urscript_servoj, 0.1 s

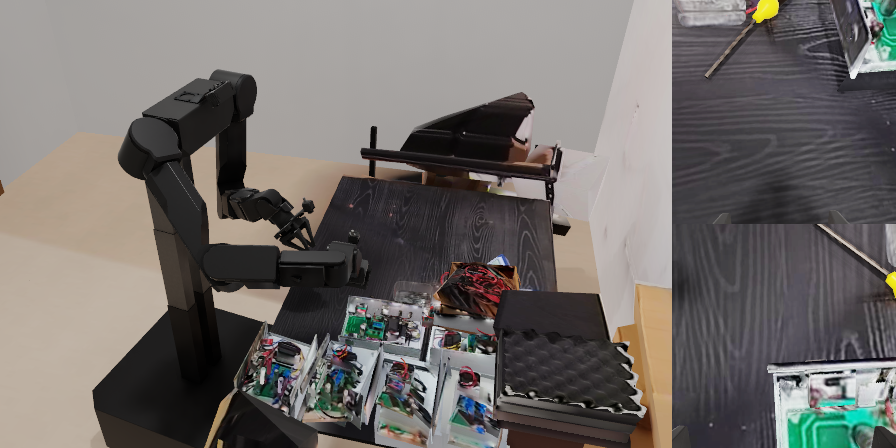R joints -57 22 50 -54 -54 77 65, 618 -111 187, -7 46 -89, 99 13 -1, 69. L joints -1 7 -45 112 -22 43 -72, 453 -5 187, 74 -5 -67, 4 -99 13, 37. Torso joints 40. Base. Camera 1074 -1299 1244, -32 76 -56, 92 38 0
servoj([-0.9925, 0.3865, 0.8761, -0.9386, -0.9377, 1.3440, 1.1415]) # right
rq_move(80) # right
servoj([-0.0233, 0.1244, -0.7841, 1.9608, -0.3817, 0.7509, -1.2481]) # left
rq_move(160) # left
set_torso([0.040])
set_base([0.000, 0.000, 0.0000])

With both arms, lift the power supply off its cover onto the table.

rq_move(77) # right
set_base([0.010, -0.004, 0.0000])
